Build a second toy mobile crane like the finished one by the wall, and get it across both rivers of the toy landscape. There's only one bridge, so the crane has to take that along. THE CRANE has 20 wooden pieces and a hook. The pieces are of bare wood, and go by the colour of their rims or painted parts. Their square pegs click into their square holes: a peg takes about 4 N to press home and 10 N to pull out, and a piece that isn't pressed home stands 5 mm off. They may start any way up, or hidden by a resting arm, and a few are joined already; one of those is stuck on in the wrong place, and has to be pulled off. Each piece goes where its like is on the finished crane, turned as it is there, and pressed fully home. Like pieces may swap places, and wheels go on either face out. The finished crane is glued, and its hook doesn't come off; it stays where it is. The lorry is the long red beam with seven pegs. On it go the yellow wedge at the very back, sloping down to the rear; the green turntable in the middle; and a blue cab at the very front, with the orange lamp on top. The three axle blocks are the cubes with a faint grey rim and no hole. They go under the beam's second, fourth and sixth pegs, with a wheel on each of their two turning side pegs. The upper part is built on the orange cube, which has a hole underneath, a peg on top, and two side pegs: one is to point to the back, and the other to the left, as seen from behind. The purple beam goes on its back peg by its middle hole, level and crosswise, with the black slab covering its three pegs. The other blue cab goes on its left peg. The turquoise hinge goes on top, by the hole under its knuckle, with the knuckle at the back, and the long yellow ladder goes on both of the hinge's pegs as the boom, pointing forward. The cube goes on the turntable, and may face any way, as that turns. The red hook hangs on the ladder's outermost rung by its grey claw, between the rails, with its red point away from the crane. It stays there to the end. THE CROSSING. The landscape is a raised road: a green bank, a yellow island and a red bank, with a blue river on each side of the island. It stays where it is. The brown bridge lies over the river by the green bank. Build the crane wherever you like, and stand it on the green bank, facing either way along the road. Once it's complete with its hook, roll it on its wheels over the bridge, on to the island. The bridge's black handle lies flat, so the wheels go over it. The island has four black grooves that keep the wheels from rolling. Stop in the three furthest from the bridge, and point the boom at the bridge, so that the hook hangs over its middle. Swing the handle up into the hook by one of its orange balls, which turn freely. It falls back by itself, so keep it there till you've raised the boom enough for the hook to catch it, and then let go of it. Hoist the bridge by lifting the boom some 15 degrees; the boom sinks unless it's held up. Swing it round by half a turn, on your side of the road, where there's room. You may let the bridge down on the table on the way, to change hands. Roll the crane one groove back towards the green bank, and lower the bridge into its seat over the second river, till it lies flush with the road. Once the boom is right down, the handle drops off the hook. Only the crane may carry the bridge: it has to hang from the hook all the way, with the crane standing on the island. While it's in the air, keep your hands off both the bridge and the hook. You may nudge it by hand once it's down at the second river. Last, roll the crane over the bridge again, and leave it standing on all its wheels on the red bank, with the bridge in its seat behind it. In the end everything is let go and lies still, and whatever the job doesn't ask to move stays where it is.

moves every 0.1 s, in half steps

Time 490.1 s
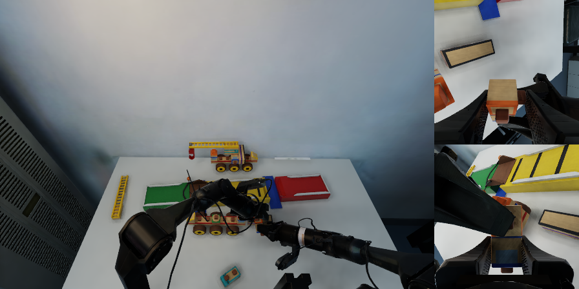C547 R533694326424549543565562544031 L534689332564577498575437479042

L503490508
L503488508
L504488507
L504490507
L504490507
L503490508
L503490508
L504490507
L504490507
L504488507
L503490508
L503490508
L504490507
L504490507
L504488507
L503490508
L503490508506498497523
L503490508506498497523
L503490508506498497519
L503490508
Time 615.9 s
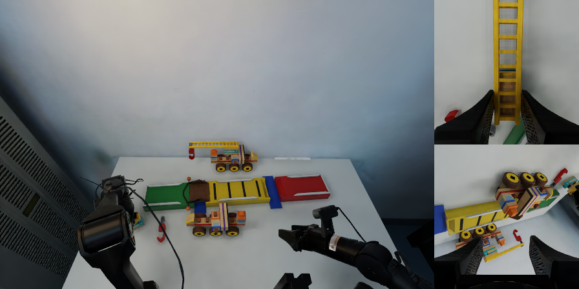C547 R548671313440560554420455461054 L411707339493600498451498587031

L508514494494500497490
L504504496496500499490
L501498496497500500490
L500488497
L506486500494500508490
L508482503489500517490
L514482506486500523490
L511480514487500527490
L503480517493500521490
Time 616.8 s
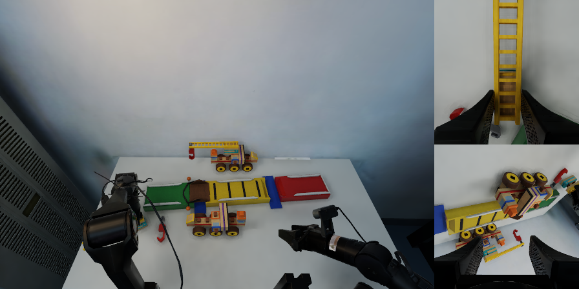C547 R548671313440560554420455461054 L415707338485598489450502587031

L501482518500500514490
L503484520503502508490
L504484521503502508490
L506484523501502507490
L500482520503502506490
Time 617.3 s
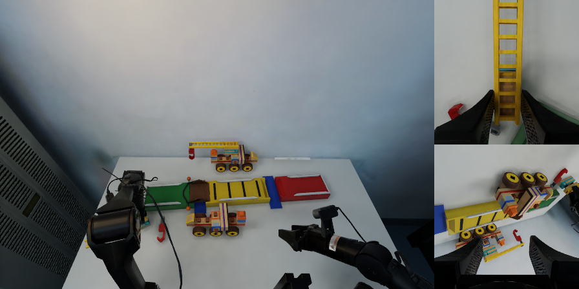C547 R548671313440560554420455461054 L417707340482598487450503586031

L500482520504502507490
L501484518506502506490
L501484518506502506490
L496484516503502506490
L493484516504502504490
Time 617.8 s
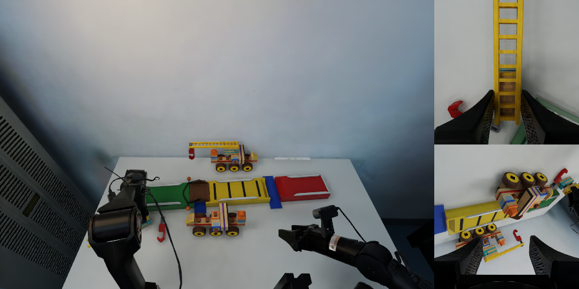C547 R548671313440560554420455461054 L419708340482597486450503586031

L493482516504502504490
L493482516506502506490
L493482513506502506490
L493484513504502504490
L494484514504502504490
L493482513504502504490
L493482513504502504490
L492484514504502504490
L493482513504502504490
L494482514504502504490
L494484514504502504490
L493482513506502506490
L493482513506502506490
L494484514504502504490
L493484513504502504490
L492482514506502506490
L493482513506502506490
L493484513504502504490
L493484513504502504490
L494482514506502506490
L493484513504502504490
L493484513504502504490
L496490510504502504490
L497496506506500506490
L499500504506500506490
L500502503506500506490
L500506503504502504490
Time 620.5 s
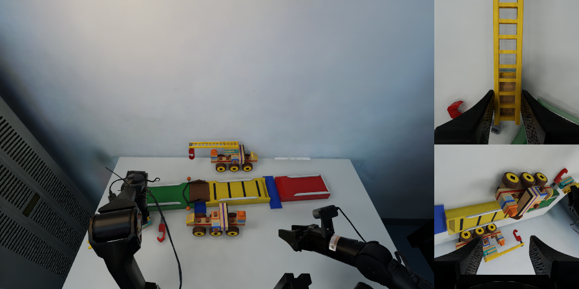C547 R548671313440560554420455461054 L419708340482597487448502586031

L501514499500502503490
L501512499
L501516496497502500490
L504522493
L506526492494502500490
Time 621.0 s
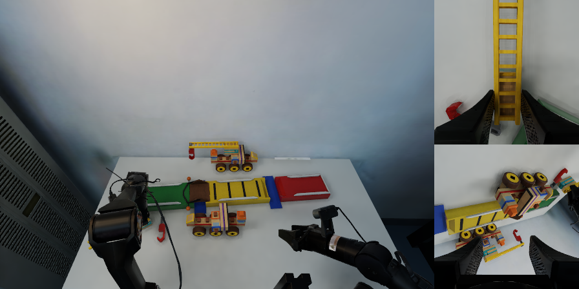C547 R548671313440560554420455461054 L419709340481597487449501586031

L504526490493500499490
L506526492493500499490
L507532487492500497490
L507532487492500497490
L507532487492500497490
L506530489492500497490
L506530489492500497490
L506530489492500497490
L506530489492500497490
L506530489492500497490
L506530489492500497490
L506530489492500497490
L506524492493500499490
L504520493493500499490
L501510496496500499490
L499502496497500500490
L500502497497500500523
L501500499499500501523
L501500499499500501518
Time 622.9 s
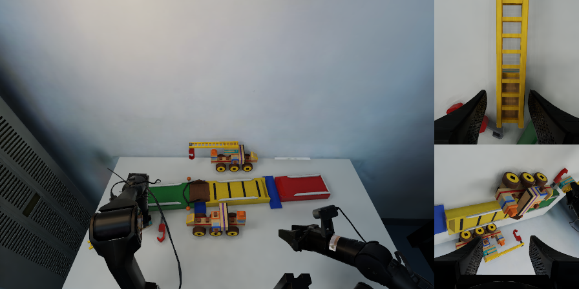C547 R548671313440560554420455461054 L420711339482597486448503586050

L497494503
L497482508
L499474510
L504452516506504500509
L510432524507508499509
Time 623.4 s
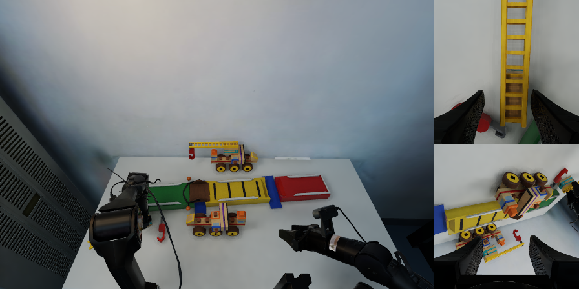C547 R548671313440560554420455461054 L420710338482597484448505585056

L514434542517524489500
L517446554525538480500
L516458566537550477500
L509460576547554479500
L499454586555554487500
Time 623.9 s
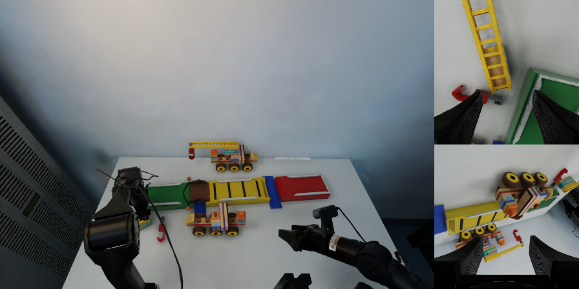C547 R548671313440560554420455461054 L425703347498600503473496596060

L492450585557554494500
L482444581557550503500
L475438579557548508500
L465430575558546518500
L458424571557544525500
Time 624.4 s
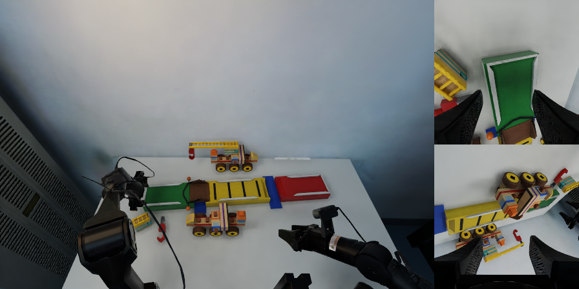C547 R548671313440560554420455461054 L422695361506593536505463593060

L465426544545550537500
L475428520534556545500
L487436496521564552500
L496442482513570558500
L497446475507572561500
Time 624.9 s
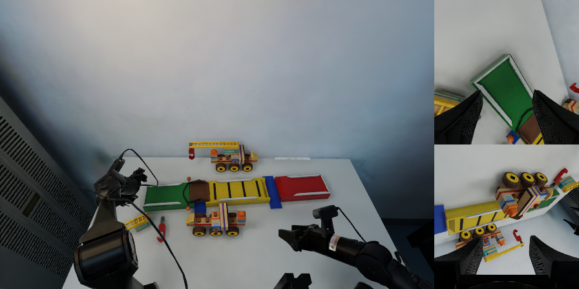C547 R548671313440560554420455461054 L420686361501587550551457574060

L497448469504574564500
L501452465500574562500
L504454465499574564500
L503456463497574562500
L501456462496574564500
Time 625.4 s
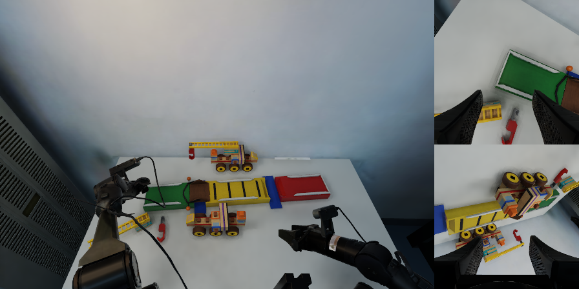C547 R548671313440560554420455461054 L420680353492586550592487537060

L500456460496574564500
L498456462493574564500
L497458460492572565500
L497458460492572565500
L494460460489572565500
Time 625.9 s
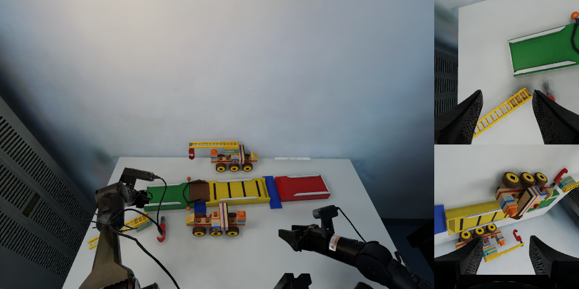C547 R548671313440560554420455461054 L421676345483585550595527486060

L494460460489570565500
L493460459487570566500
L490460459486568565500
L487460459485566567500
L487462459485566567500
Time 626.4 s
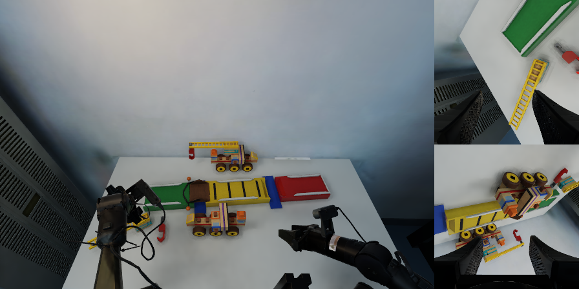C547 R548671313440560554420455461054 L420672337474582551564554446060

L487468462480562562500
L489476466479560558500
L493520490472542523500
L499562513465526493500
L506602531459506462500
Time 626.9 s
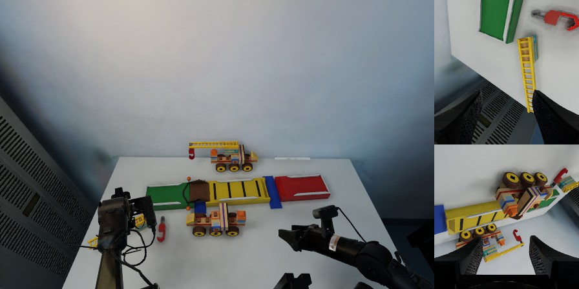C547 R548671313440560554420455461054 L419678332475587542527548416060

L511622542457494444500
L514624545463486432500
L516624544469480429500
L513594535477482443500
L510566530486486458500
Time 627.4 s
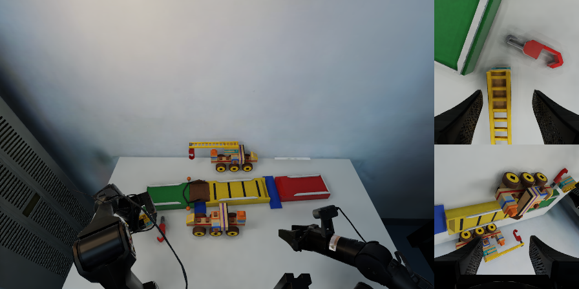C547 R548671313440560554420455461054 L423707338516598514550504413060

L503526523496494479500
L496502518503498492500
L493488513
L492486511
L492486511
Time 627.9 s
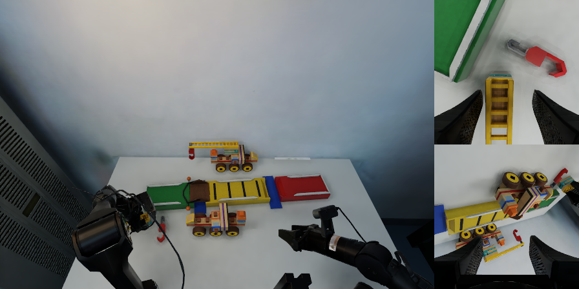C547 R548671313440560554420455461054 L423710339523597512552498415060

L492486511
L493486510
L492486511
L492486511
L493486510
L492486511
L493486510
L493486510
L493486510
L492486511
L493486510
L494488508
L494490508
L494490508
L496490507
L496490507
L496490507
L496490507
L496490507
L496490507
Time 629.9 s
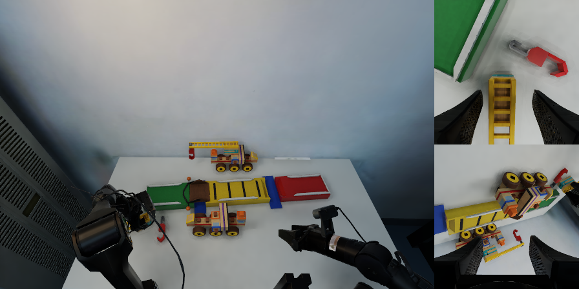C547 R548671313440560554420455461054 L423710340523596513552499415060

L496492504
L497494503
L497496503
L497496503
L499496501
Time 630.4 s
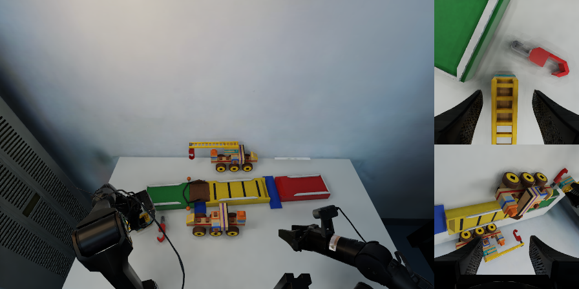C547 R548671313440560554420455461054 L423709341523596514552500415060

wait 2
L496502504
L493510507
L496522510
L497532511
L497532511
L499530510
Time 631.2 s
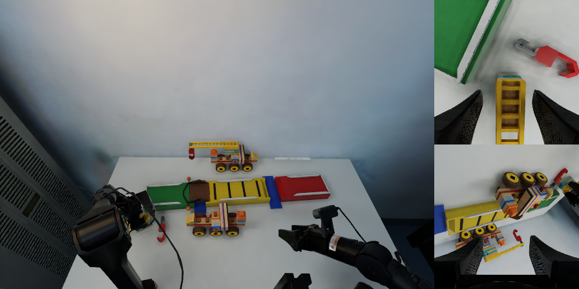C547 R548671313440560554420455461054 L422713342523596514552500415060

L504530504
L506528503
L507528501
L506522503
L507522501
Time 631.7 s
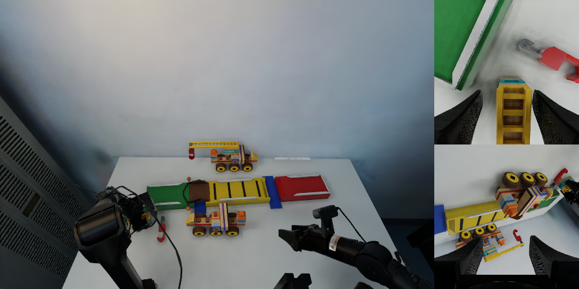C547 R548671313440560554420455461054 L422716343523596514552500415060

L506522500
L506520500
L504516499
L503512500500502500460
L503510497500502500460
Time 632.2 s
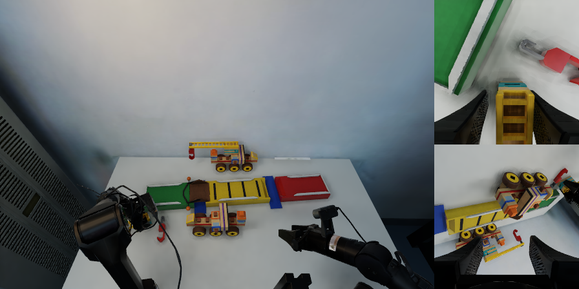C547 R548671313440560554420455461054 L423718343523596514551500414039

L503508497500500500460
L501508499499500501468
L501508499499500501468
L501508499499500501468
L501508499
L501508499
L501508499
L501508499
L501508499
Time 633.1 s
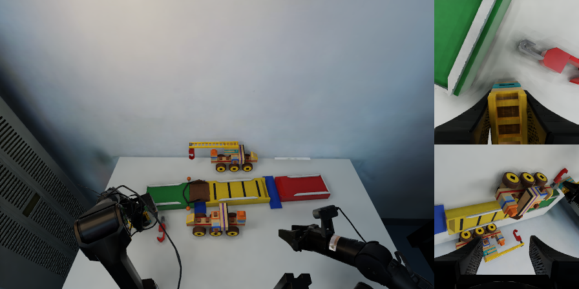C547 R548671313440560554420455461054 L423718343523596514551500414032

L501506499
L503506497
L503506497
L503506497
L503506497
L503506497
L503506497
L503500497
L503494497
L508470500
L513446504501502501490
L545424520504510501490
L572410535508518503490
